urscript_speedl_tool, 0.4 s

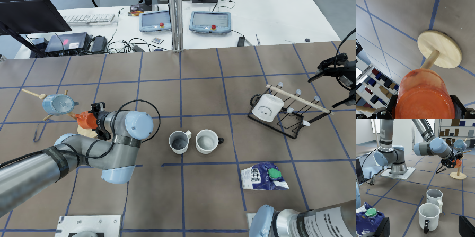R 376 364 234, -88 33 -34, -36 -1 93, 87. L -367 530 240, -81 52 29, 7 57 -82, 69. Camera 697, -4 91 41, 100 5 0

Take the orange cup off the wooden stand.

speedl(in_tool([0.000, 0.000, 0.000, 0.00, 0.00, 0.00]), a=5) # right
rq_move(0) # right
speedl(in_tool([0.000, -0.001, -0.001, 0.00, 0.00, 0.00]), a=5) # left
rq_move(173) # left
